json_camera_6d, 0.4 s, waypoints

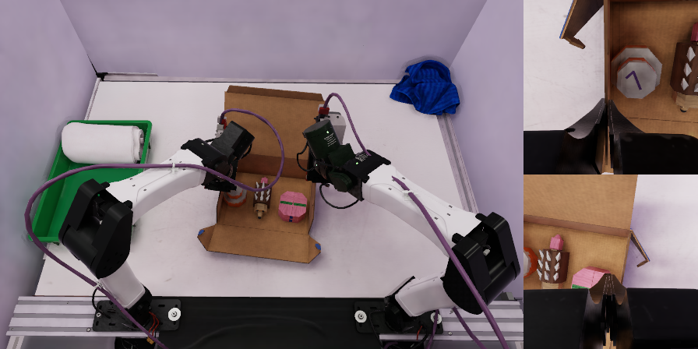R 128 -16 933, -11 -24 96, 99 2 12, 0. L -103 28 980, -2 2 100, 99 16 2, 3. Camera 943, 0 -52 -85
{"right": {"position": [0.128, -0.016, 0.933], "rotation": [0.050, -0.970, -0.236, 0.992, 0.021, 0.123], "gripper": 0.000}, "left": {"position": [-0.103, 0.028, 0.980], "rotation": [0.159, -0.987, 0.028, 0.987, 0.160, 0.020], "gripper": 0.003}}

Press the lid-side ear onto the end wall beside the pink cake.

{"right": {"position": [0.146, -0.031, 0.952], "rotation": [0.072, -0.953, -0.293, 0.994, 0.093, -0.057], "gripper": 0.000}, "left": {"position": [-0.103, 0.028, 0.980], "rotation": [0.159, -0.987, 0.028, 0.987, 0.160, 0.020], "gripper": 0.000}}
